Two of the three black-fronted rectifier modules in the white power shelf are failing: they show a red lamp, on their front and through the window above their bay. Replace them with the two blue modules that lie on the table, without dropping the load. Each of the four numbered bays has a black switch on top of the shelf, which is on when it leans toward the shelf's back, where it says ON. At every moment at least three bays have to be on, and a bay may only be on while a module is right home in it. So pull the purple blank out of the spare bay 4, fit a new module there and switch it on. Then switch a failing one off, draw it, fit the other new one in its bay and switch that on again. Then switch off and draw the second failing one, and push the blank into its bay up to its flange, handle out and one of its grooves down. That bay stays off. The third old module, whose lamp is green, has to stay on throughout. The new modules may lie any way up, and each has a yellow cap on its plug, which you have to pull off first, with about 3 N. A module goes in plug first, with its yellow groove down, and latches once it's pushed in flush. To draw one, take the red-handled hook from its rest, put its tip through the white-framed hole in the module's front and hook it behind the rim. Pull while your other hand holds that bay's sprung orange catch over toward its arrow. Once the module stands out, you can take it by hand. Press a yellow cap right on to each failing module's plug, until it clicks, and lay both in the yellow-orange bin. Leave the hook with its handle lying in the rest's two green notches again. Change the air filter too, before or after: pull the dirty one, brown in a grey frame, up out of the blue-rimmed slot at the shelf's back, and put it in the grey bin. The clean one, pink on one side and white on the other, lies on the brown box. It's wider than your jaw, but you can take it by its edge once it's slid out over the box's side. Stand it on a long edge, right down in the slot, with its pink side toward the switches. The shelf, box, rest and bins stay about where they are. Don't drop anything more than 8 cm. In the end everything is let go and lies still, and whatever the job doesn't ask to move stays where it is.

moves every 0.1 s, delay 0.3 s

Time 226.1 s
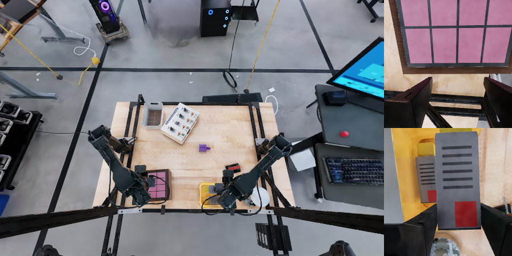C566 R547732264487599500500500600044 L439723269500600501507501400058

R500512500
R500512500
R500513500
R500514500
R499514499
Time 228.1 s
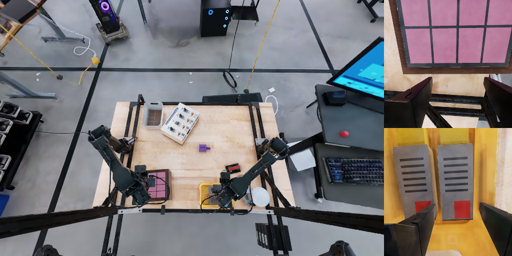C566 R546750263486599500501500600051 L439723269500600501507501400058

R502455501
R501441501500500501518
R502441502500500500518
R500464501499500500512
R500488500
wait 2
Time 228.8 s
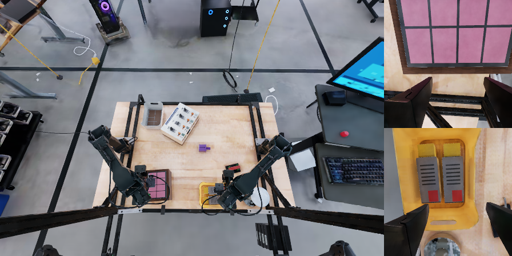C566 R546729264486599500500500600068 L439723269500600501507501400058

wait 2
R499500500
R496503504500500501500
R492505507498500503500
R487507512497501504500
R484508516496501506500
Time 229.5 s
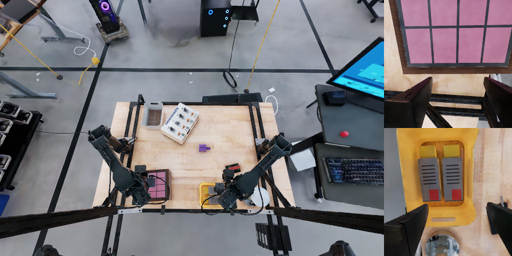C566 R546728264486599500500500600069 L439723269500600501507501400058

R482511519495500507500
R481513523494500509500
R480514527495500510500
R481514532496501511500
R482515536496501512500
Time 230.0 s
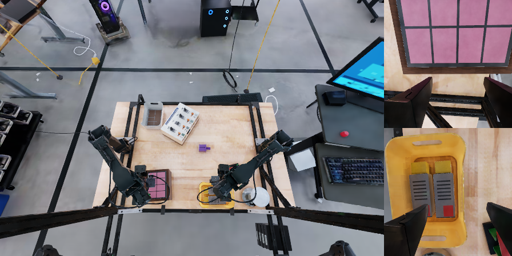C566 R539732271477597494501507600069 L439723269500600501507501400058

R484515540497501513500
R488515542498501513500
R492512543500501514500
R497511544501501515500
R501511544502502515500
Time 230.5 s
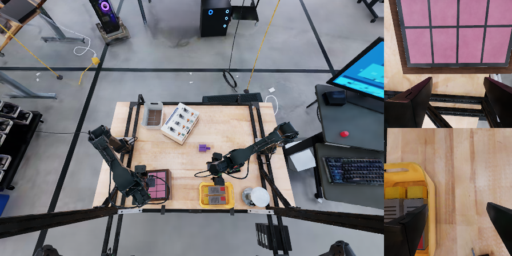C566 R531739287460591487500514599069 L439723269500600501507501400058

R505510542502502515500
R508508540503502514500
R512507537505502514500
R514506534506503513500
R515504531505503511500
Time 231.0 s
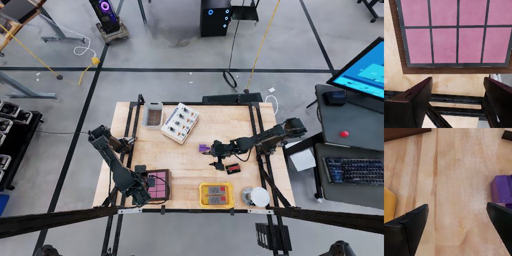C566 R530745310436577490499512599069 L439723269500600501507501400058

R515503526505502510500
R515503521505502508500
R513502516504502507500
R509500513503502505500
R506500507502501503500
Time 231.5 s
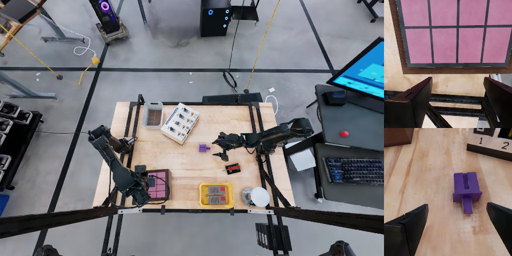C566 R537747326422563499502504600069 L439723269500600501507501400058

R502499502
hold
hold
hold
hold
